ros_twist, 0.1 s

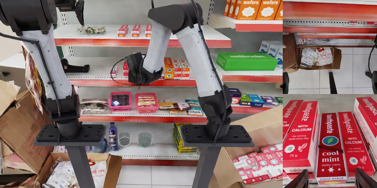R 406 19 33, 94 0 -34, -1 -100 -2, 57. L 275 277 305, 44 -2 -90, 2 -100 3, 98. Camera -411 -5 414, 85 2 -52, 2 -100 -1

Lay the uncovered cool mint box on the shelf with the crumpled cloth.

right_twist: {linear: {x: -0.004, y: -0.003, z: 0.000}, angular: {x: 0.00, y: 0.00, z: 0.00}}
right_gripper: {position: 0.045}
left_twist: {linear: {x: 0.000, y: 0.000, z: 0.000}, angular: {x: 0.00, y: 0.00, z: 0.00}}
left_gripper: {position: 0.098}
